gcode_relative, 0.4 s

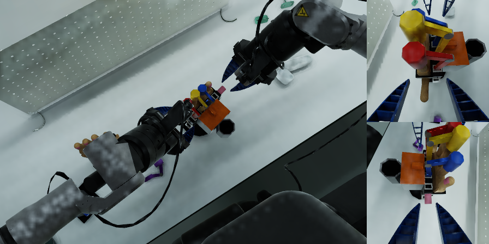R 362 -241 186, 2 61 -80, 95 23 20, 28. L 347 -79 173, 17 -64 -75, -97 -23 -3, 67. Camera 189 9 1055, 17 -10 -98, -53 -85 0

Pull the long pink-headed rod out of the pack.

T1 G91 G1 X-0.3 Y0.3 Z0.1 A0.0 B0.0 C0.0 S28.3
T2 G91 G1 X3.2 Y-16.9 Z-18.9 A0.0 B-0.2 C0.5 S67.6
